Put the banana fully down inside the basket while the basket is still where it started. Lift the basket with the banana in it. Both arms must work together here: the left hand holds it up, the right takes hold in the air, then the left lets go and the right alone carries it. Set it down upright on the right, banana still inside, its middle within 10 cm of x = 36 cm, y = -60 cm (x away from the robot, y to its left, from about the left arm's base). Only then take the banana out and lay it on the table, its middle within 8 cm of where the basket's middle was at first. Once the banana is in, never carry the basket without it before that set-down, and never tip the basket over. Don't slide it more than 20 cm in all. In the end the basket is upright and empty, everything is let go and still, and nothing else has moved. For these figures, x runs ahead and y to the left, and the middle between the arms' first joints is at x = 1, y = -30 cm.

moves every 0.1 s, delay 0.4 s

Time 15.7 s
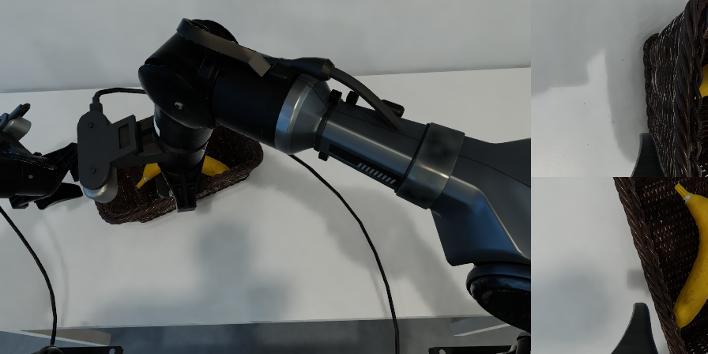C559 R464594313465591521484472594052 L420623326528587541582456537055

L501503498500500500460
L501502497499500500460
L501502497499500500460
L501501498499500499479
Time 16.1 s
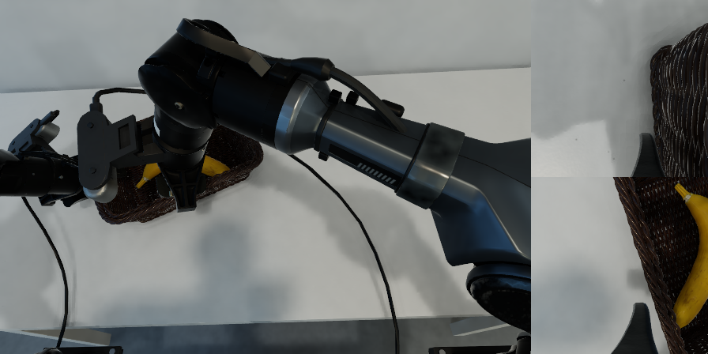C559 R464594313465591521484472594052 L421629330528587541582456536055

L501500498500500499486
L502500498499500499486
L501500498500500500486
L501491499
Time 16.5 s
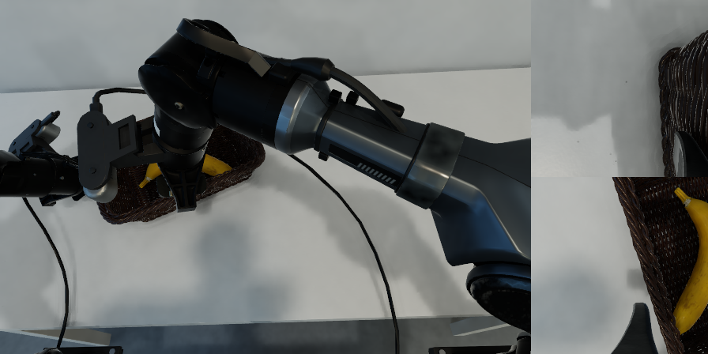C559 R464594313465591521484472594052 L421630330528587541582456536014

L501483499
L503466501500504500490
L506449506501507499490
L511445513502513499490
L514450515502517499490
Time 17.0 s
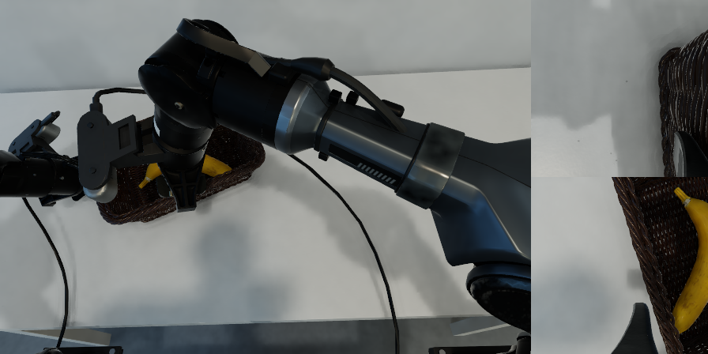C559 R464594313465591521484472594052 L421630329527588540583458537014

L514465513502516499490
L512478510501514499490
L507489507501508499490
L504492505501504499490
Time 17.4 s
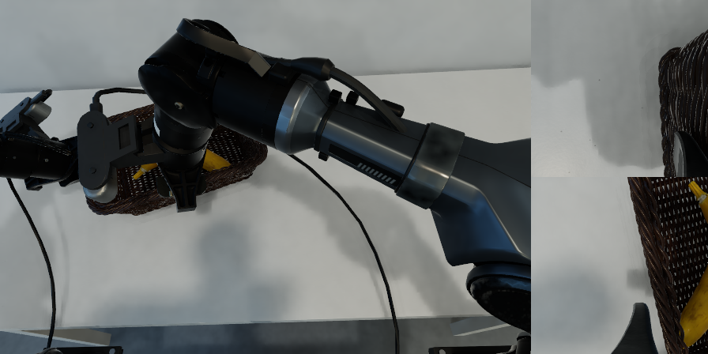C559 R464594313465591521484472594052 L423616332532588536587458526014

L502492505
L502491505
L502491505
L502491505
